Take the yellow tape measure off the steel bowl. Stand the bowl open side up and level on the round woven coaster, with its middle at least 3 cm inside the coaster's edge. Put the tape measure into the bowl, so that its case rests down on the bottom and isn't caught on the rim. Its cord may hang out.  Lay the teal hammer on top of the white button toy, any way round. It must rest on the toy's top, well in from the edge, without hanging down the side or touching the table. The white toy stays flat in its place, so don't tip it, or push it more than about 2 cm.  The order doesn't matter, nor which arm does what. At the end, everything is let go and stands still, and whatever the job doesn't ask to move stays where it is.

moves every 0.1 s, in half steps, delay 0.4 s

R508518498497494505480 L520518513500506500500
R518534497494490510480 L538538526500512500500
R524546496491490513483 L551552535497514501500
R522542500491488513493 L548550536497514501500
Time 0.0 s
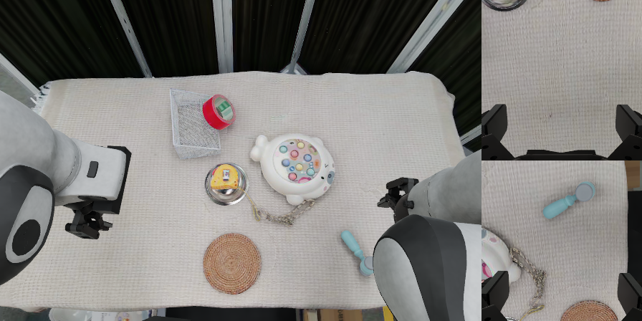C568 R566638273498600500489500401085e557551156 L441633285501600503494503400085e432552165

R517538499491488513500 L545540533500514500500
R519538500492490512500 L545540533501512498500
R521540501492488512500 L546546532500512500500
R520540498491488513500 L547546535500514500500
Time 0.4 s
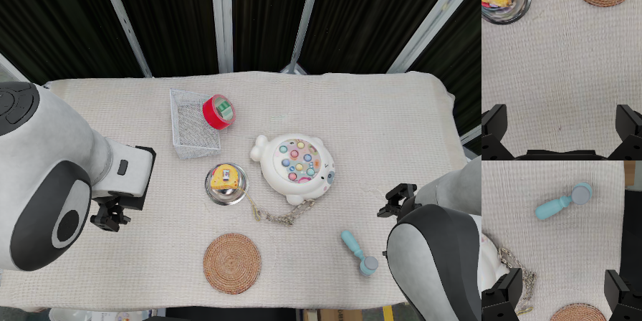C568 R570645272492600495496494400065e559549161 L448641290500600502485502401085e432549173

R522540500493490515500 L547544535500514500500
R523540501494488513500 L545542533498514499500
R519540500492488512500 L545544533497514501500
R517538499492488512500 L548544533498514499500
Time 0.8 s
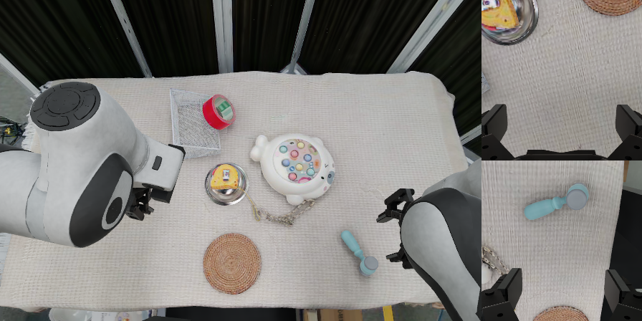C568 R574653271484598487505488401065e562547169 L457650296500600502476502403085e434546185

R521538501491488513500 L548544536500514500500
R522540500491490513500 L545544533500512500500
R522540500491490513500 L545544533499512502500
R520540498492488512500 L547544535499514502500
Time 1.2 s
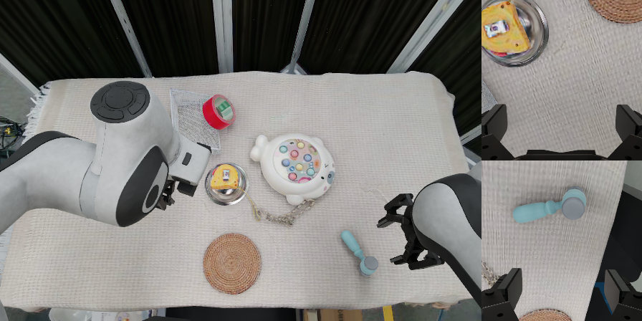C568 R578662270477595480515484402065e565545180 L467659303500600501466501406085e437544199

R520538498492488512500 L544544535500514500500
R520534498492490512500 L542540531500512500500
R512522500495494508500 L526526519500508500500
R509516501496494507500 L523518517500506500500
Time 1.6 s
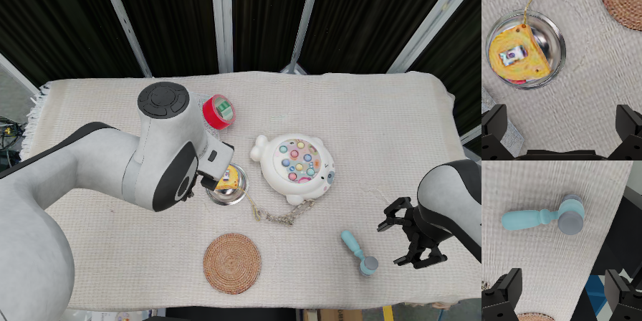C568 R583670269470591473524480405065e567544193 L476668309500600501457501410085e441545213

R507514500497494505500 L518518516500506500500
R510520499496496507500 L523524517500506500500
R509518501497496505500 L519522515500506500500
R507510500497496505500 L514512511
